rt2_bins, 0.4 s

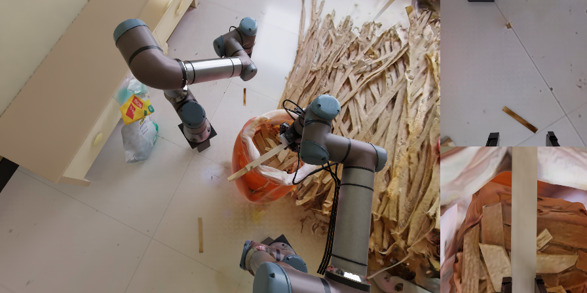R 244 37 603, -13 -2 -99, -1 100 -2, 23. L 364 515 421, -1 0 -100, 0 100 0, 46. Camera -113 -28 1490, 14 22 -97, 85 -53 0

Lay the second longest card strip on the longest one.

0 128 128 127 128 128 128 254 128 128 128 128 128 128 120
